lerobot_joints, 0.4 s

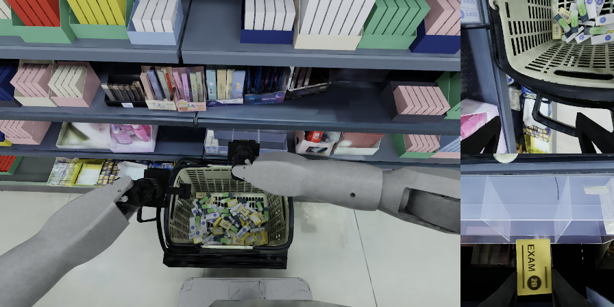R joints -50 -27 91 91 88 -3 68, 601 12 562, 75 -6 -66, 8 100 -1, 29. L joints -5 58 -29 -120 -36 34 51, 433 267 579, 43 -9 -90, -90 7 -44, 67. Torso joints -520. Base. Camera 160 61 1260, 50 0 -87, 0 -100 0
{"right_j1.pos": -50.2, "right_j2.pos": -26.7, "right_j3.pos": 90.7, "right_j4.pos": 90.7, "right_j5.pos": 88.0, "right_j6.pos": -2.7, "right_j7.pos": 67.6, "right_grip.pos": 33, "left_j1.pos": -4.9, "left_j2.pos": 57.8, "left_j3.pos": -28.8, "left_j4.pos": -119.5, "left_j5.pos": -36.1, "left_j6.pos": 33.7, "left_j7.pos": 51.1, "left_grip.pos": 74, "t1.pos": -520.0, "forward.pos": 0.0, "left.pos": 0.0, "turn_left.pos": 0.0}

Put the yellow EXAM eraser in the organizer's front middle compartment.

{"right_j1.pos": -49.4, "right_j2.pos": -26.2, "right_j3.pos": 89.3, "right_j4.pos": 88.7, "right_j5.pos": 88.1, "right_j6.pos": -1.3, "right_j7.pos": 65.9, "right_grip.pos": 21, "left_j1.pos": -4.9, "left_j2.pos": 57.8, "left_j3.pos": -28.8, "left_j4.pos": -119.5, "left_j5.pos": -36.1, "left_j6.pos": 33.7, "left_j7.pos": 51.1, "left_grip.pos": 74, "t1.pos": -520.0, "forward.pos": 0.0, "left.pos": 0.0, "turn_left.pos": 0.0}
